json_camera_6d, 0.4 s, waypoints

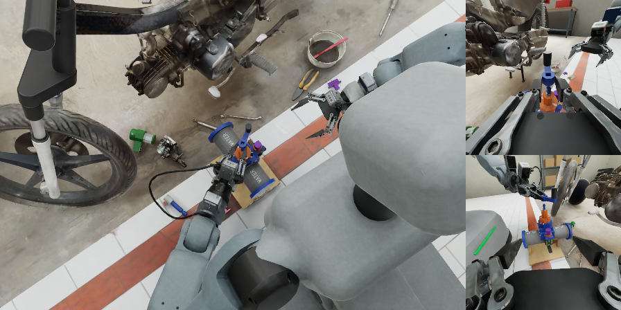R 201 -94 1137, -86 45 24, -39 -88 26, 101. L 27 -29 1085, 37 -79 48, 92 36 -12, 24. Camera 1376, 0 -25 -97
{"right": {"position": [0.201, -0.094, 1.137], "rotation": [-0.325, -0.129, -0.937, -0.393, -0.883, 0.258], "gripper": 0.101}, "left": {"position": [0.027, -0.029, 1.085], "rotation": [0.076, -0.489, -0.869, 0.925, 0.361, -0.122], "gripper": 0.024}}

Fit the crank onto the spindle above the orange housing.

{"right": {"position": [0.201, -0.094, 1.136], "rotation": [-0.324, -0.130, -0.937, -0.392, -0.883, 0.258], "gripper": 0.101}, "left": {"position": [0.028, -0.023, 1.098], "rotation": [0.080, -0.489, -0.868, 0.928, 0.355, -0.115], "gripper": 0.000}}
